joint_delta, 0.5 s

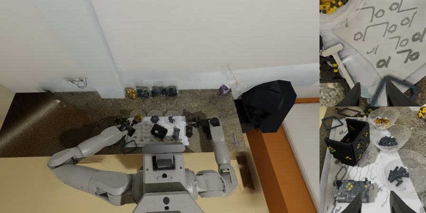R joints 7 -34 -4 99 -11 -7 80, 465 -259 198, 16 90 -40, 98 -18 0, 31. L joints 52 71 -87 -118 80 51 -18, 431 250 139, 21 -17 -96, -65 -76 -1, 27. Camera 31 24 1465, 43 -2 -90, -4 -100 0

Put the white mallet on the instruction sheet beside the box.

R500500500500500500500501 L486566486505672394369504
